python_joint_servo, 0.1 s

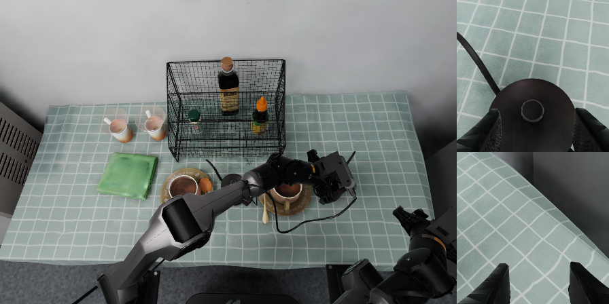R joints -60 28 -25 13 43 -16, 129 -431 203, 51 -55 -66, -73 -68 0, 36. L joints -58 132 -110 -36 30 46, 264 -265 133, 13 -73 -67, -98 -18 0, 42. Camera 0 -2 873, 43 3 -90, -2 -100 -5
right.servo_j([-1.039, 0.496, -0.428, 0.228, 0.753, -0.282])
right.gripper.move(0.036)
left.servo_j([-1.019, 2.298, -1.919, -0.635, 0.526, 0.798])
left.gripper.move(0.042)

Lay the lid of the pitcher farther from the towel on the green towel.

right.servo_j([-1.039, 0.495, -0.428, 0.229, 0.757, -0.283])
left.servo_j([-1.022, 2.364, -1.988, -0.631, 0.528, 0.804])
